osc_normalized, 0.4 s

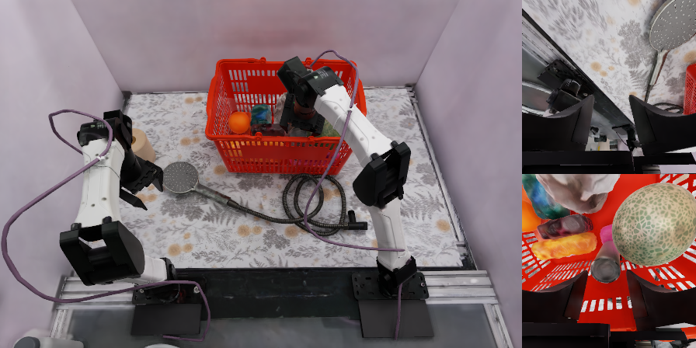R 409 -77 197, 41 -6 -91, -27 -96 -6, 64. L 205 336 194, 1 9 -100, 86 -51 -4, 59. Camera -185 28 947, 51 1 -86, -1 -100 -3

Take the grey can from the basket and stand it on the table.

[0.010, 0.000, -0.063, 0.014, 0.025, 0.000, -0.43, 0.000, 0.000, 0.000, 0.000, 0.000, 0.000, -0.36]
